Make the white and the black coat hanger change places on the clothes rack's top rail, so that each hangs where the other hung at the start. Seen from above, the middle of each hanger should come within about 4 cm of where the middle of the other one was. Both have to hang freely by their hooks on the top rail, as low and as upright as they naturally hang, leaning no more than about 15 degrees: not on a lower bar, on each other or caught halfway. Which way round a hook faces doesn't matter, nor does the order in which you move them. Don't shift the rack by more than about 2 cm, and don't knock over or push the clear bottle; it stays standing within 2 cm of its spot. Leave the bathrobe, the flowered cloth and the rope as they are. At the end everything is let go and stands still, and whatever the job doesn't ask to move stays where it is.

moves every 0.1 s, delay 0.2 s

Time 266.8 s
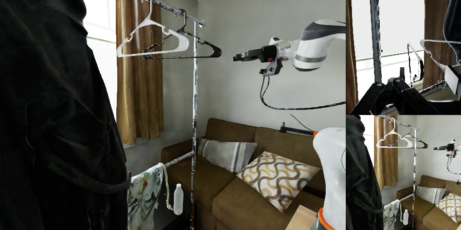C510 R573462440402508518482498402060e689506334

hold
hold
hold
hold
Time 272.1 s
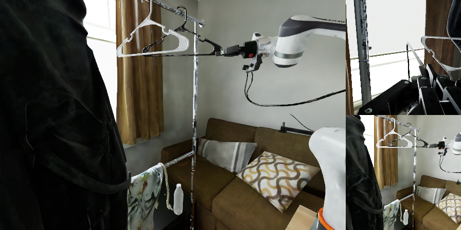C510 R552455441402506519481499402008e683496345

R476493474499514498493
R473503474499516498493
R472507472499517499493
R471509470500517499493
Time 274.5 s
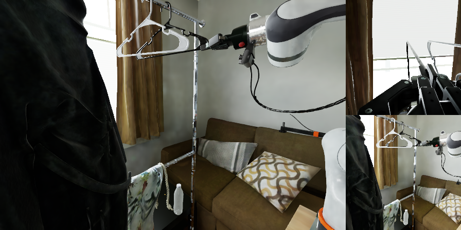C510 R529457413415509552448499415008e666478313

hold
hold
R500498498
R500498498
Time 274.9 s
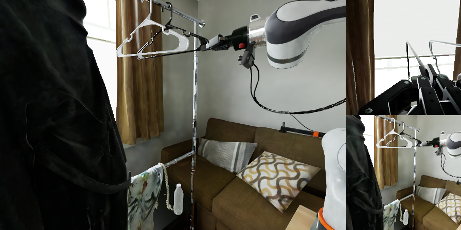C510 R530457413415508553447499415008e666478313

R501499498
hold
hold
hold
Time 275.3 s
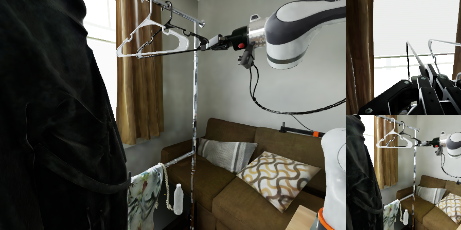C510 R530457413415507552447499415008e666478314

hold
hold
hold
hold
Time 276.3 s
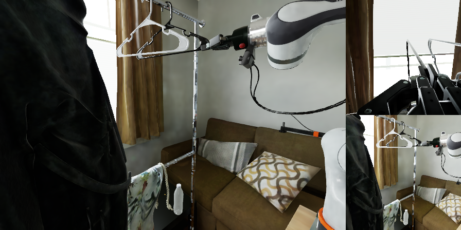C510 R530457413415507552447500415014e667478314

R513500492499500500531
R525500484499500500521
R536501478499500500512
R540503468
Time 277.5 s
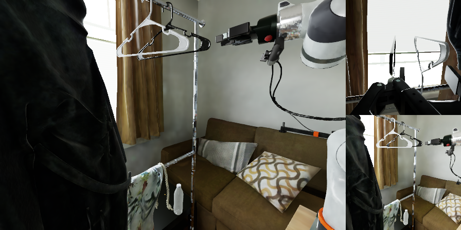C510 R539457391414507551449501414060e675497295

R481503492498504502500
R482503495498504502500
R484503498498504502500
R487502500498504502500
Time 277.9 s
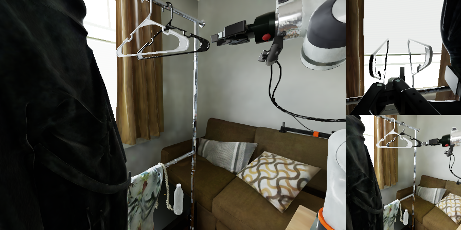C510 R534459384414507551449502414060e672496292

R488501501498504502500
R489501501498504502500
R490501501498504502500
R490501502498504502500
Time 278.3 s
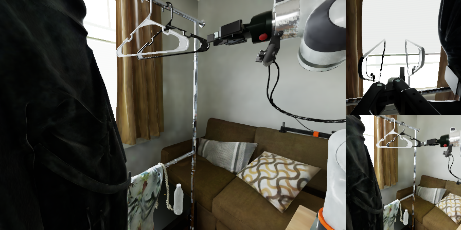C510 R530460382414507551449502414060e671494292

R491500503498504502500
R493500505498504502500
R495499506498503502500
R496499507498503502500
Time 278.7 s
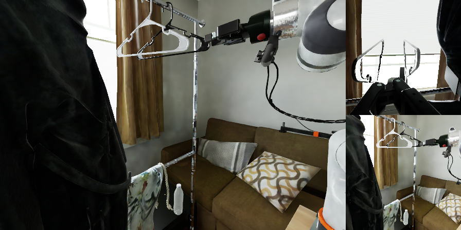C510 R528460380415507552448502414060e669494291

R497499507498503502500
R497499506498503502500
R497499506499503501500
R497499504
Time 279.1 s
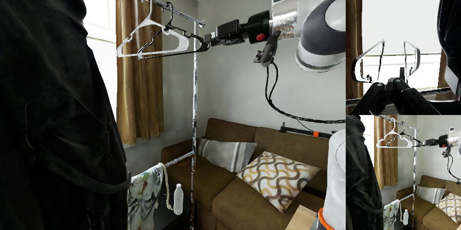C510 R528460380415507552448501415060e669493290

R498498502
R499497500
R500497499
R500498499
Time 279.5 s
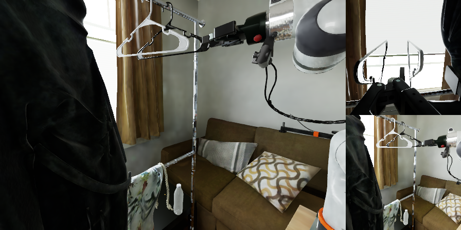C510 R527460382416507555445500416060e666492289

hold
hold
hold
hold
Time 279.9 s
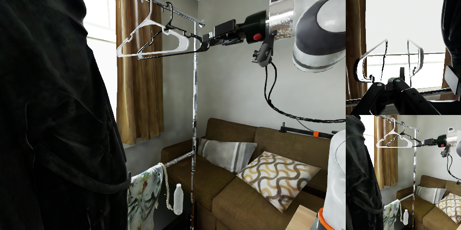C510 R527460382416506555445500416060e666491289

R487504506
R474507513
R472507513
R466506515
R465504514
R467501513
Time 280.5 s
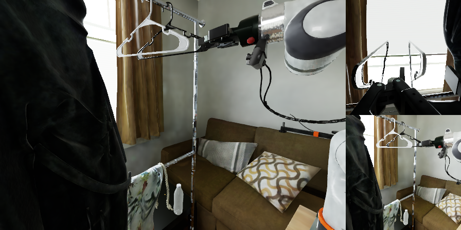C510 R523462385417507555444500417060e663486291

R470500511
R474498510
R479497507
R483497505
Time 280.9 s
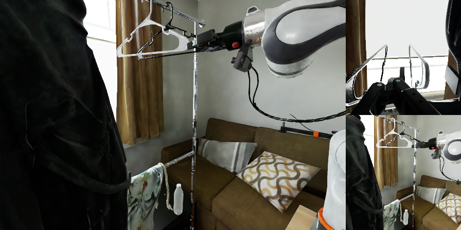C510 R515463390417507556444499417060e656477297

R486497504
R489497502
R490497502
R490497502
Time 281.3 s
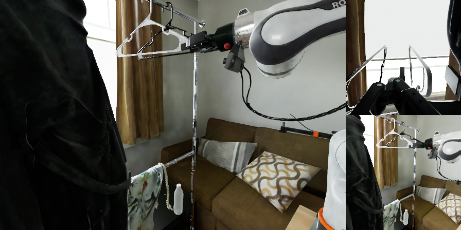C510 R510463392417508556444499417060e652473300

R491497502
R493498500
R495498499
R496498498502499500460
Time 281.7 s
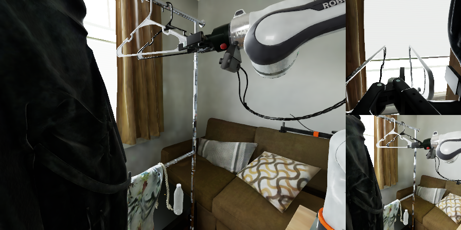C510 R509463394417508556444498417060e650471302

R497498497502499500460
R498498497502499500460
R498498496502499500460
R498498497501499500464
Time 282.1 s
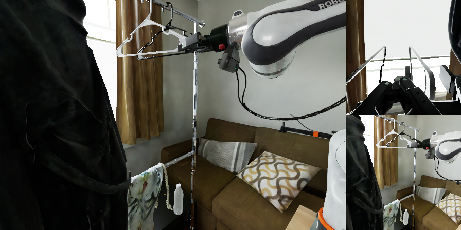C510 R508463394417508556444498417046e649470303

R499499497501499500474
R499500498500499500484
R500500500500500500493
R501500501499500500493
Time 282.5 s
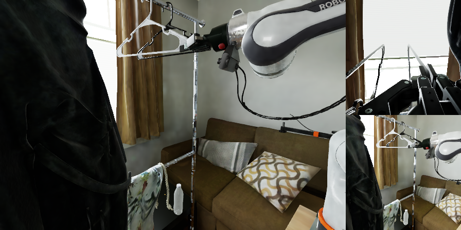C510 R507462393417507555445500417007e649470303

R501500501499500500493
hold
hold
hold
hold
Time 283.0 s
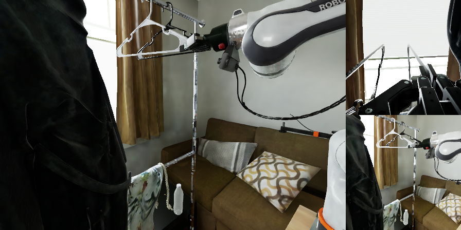C510 R507462393417507555445500417007e649470303

hold
R500487500
R500474500
R505464497
R512460495
R524469489
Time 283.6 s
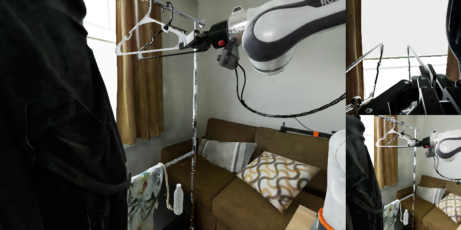C510 R506459393416507554446499416007e649470303

R534480484
R541498478
R545512475499502497493
R538520480499502496493
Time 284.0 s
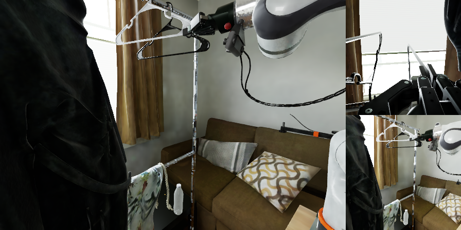C510 R511449390416507553447499415007e652474299

R534533484498503494493
R529542488497503493493
R523541492497503493493
R520545494496503493493
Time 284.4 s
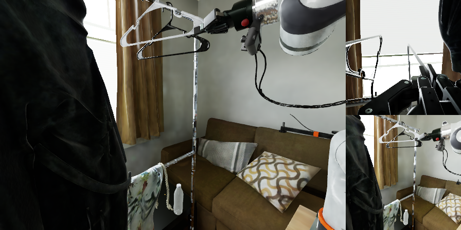C510 R519452384415511552447499415007e660483293

R518547495496503492493
R515540496497503493493
R513542498496503492493
R510545500495503491493
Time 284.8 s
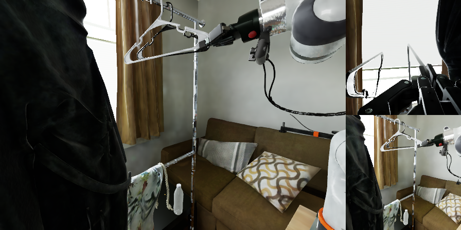C510 R523464382416519551448498415007e664489290

R508548501495503490493
R507551503495503489493
R506552505495503488493
R505550505495503489493
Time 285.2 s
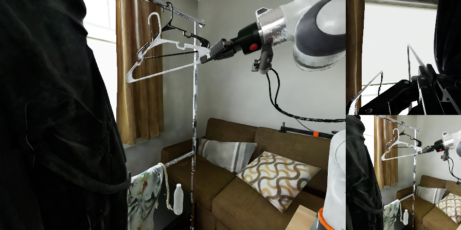C510 R524477381418530549448498415007e666492289

R509548511495503489493
R512547516495503489493
R515545521495503489493
R522536528496502491493
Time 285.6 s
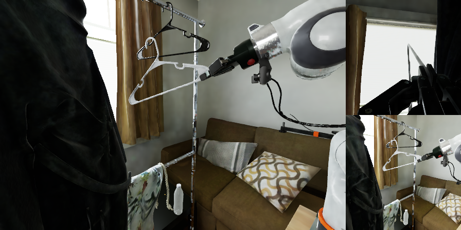C510 R524489381422541547448498415007e666492288

R528528534497501493493
R533522537499500494493e496500495
R528516530500500495493e495501494
R530511529501500496493
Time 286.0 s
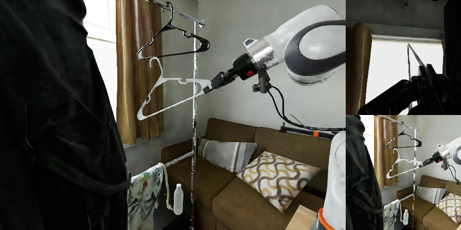C510 R530501389427551545446497416007e665491289

R532508530501500497493
R536506533
R531504527
R532499527503499498493
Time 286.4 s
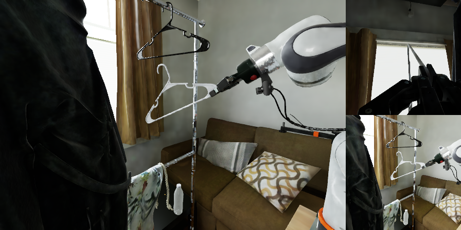C510 R537504397428553545446497416007e665491289

R534495527503499499493
R538492531503499500493
R532493525503499500493
R536481526505499502493
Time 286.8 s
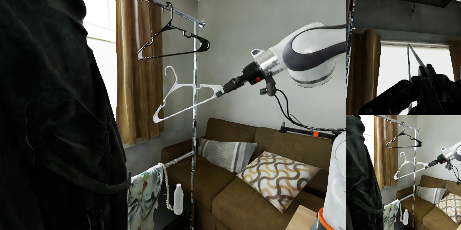C510 R547505407428553545446497416007e667491290

R542470529507499505493
R538453523509499508493
R531441513511499512493
R519432502512498513493
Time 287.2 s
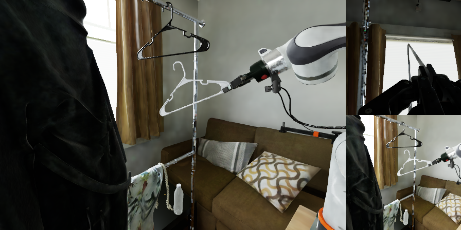C510 R555501414426549546446497416007e668492291

R509427494513497515493
R501429493513497515493
R497433495512497515493
R492439499510497514493
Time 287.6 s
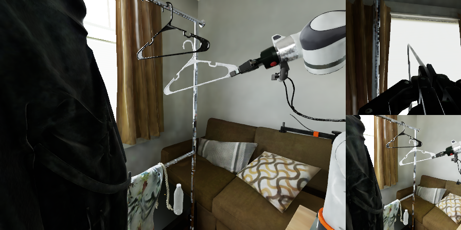C510 R563483419422536551445498417007e672495292

R489443502509498513493
R485446506509498512493
R482447511509499511493
R484463510507499507493
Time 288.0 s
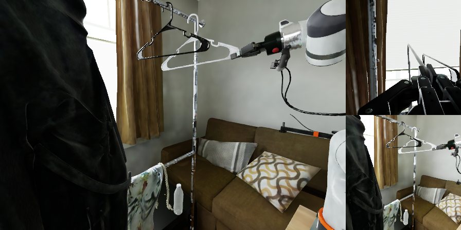C510 R562463418417518552446498416007e676496298

R489478509504499504493
R494489507503500501493
R498494505
R500495503503501500493
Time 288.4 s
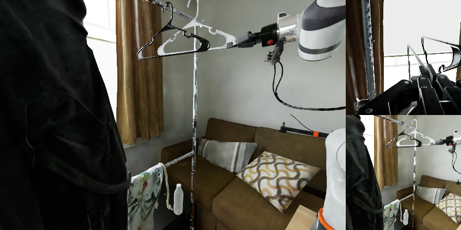C510 R558453420415509552448498415007e677493305

R500495502
R500496501
R499497500
R498499500
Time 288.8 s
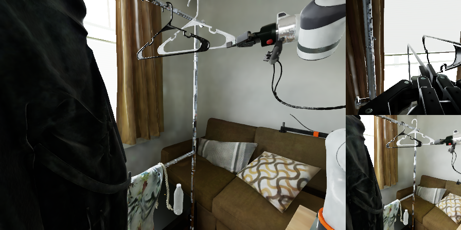C510 R558452421415508552447498415007e677492306

hold
hold
hold
hold
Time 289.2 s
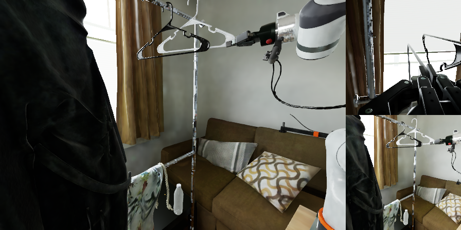C510 R558452421415508553447500415007e676492306

R502500500
hold
hold
hold
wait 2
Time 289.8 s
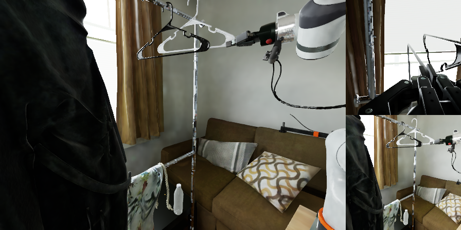C510 R558452421416508553447500415007e676491306

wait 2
R491496505
R482491510
R473490516
R466490521
R464497522
R466504521
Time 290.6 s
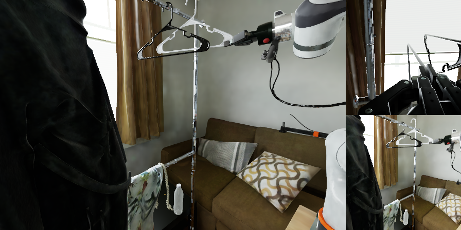C510 R555451423416508553446500416007e674488307

R476505516
R486509511
R493511506
R497512503
